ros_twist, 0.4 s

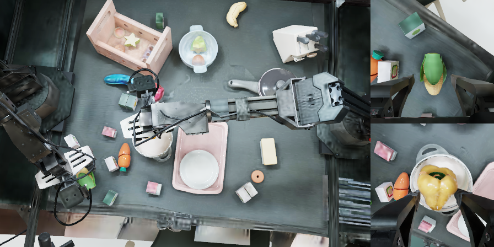R -78 115 108, 7 20 -98, 36 -92 -16, 46. L -214 299 43, -21 -16 -96, -58 82 -1, 61. Camera -229 14 939, 21 1 -98, 8 -100 1

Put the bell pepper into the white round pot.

right_twist: {linear: {x: -0.006, y: 0.004, z: -0.027}, angular: {x: 0.00, y: 0.00, z: 0.00}}
right_gripper: {position: 0.039}
left_twist: {linear: {x: -0.004, y: -0.005, z: -0.029}, angular: {x: 0.00, y: 0.00, z: 0.00}}
left_gripper: {position: 0.062}
